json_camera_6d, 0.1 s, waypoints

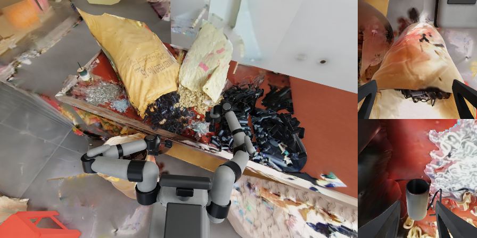R 240 14 1325, 14 37 92, -98 -6 18, 41. L -152 193 1213, -3 52 86, -6 85 -52, 89. Camera 1174, 1 -53 -85
{"right": {"position": [0.240, 0.014, 1.325], "rotation": [-0.122, 0.928, -0.351, -0.982, -0.061, 0.179], "gripper": 0.041}, "left": {"position": [-0.152, 0.193, 1.213], "rotation": [0.998, 0.068, -0.008, -0.062, 0.853, -0.518], "gripper": 0.089}}

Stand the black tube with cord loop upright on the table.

{"right": {"position": [0.241, 0.015, 1.335], "rotation": [-0.116, 0.929, -0.351, -0.983, -0.057, 0.174], "gripper": 0.041}, "left": {"position": [-0.153, 0.195, 1.213], "rotation": [0.998, 0.068, -0.009, -0.062, 0.853, -0.518], "gripper": 0.089}}
